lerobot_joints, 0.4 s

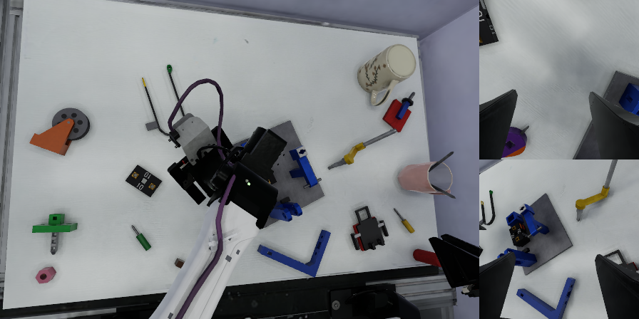R joints -33 33 53 -51 -40 12, 198 -297 267, 91 18 -38, -3 -86 -50, 82. L joints -34 110 91 -63 -30 -75, 349 134 95, 39 34 -86, 67 -74 1, 76. Camera 297 199 700, 12 -23 -97, -2 -97 23
{"right_j1.pos": -32.9, "right_j2.pos": 32.6, "right_j3.pos": 53.3, "right_j4.pos": -50.6, "right_j5.pos": -40.3, "right_j6.pos": 12.4, "right_grip.pos": 100, "left_j1.pos": -34.4, "left_j2.pos": 110.3, "left_j3.pos": 90.8, "left_j4.pos": -62.7, "left_j5.pos": -29.8, "left_j6.pos": -74.5, "left_grip.pos": 92}

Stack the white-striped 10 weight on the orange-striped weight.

{"right_j1.pos": -32.9, "right_j2.pos": 32.6, "right_j3.pos": 53.3, "right_j4.pos": -50.6, "right_j5.pos": -40.3, "right_j6.pos": 12.4, "right_grip.pos": 100, "left_j1.pos": -25.6, "left_j2.pos": 102.2, "left_j3.pos": 75.4, "left_j4.pos": -54.6, "left_j5.pos": -29.4, "left_j6.pos": -72.6, "left_grip.pos": 93}
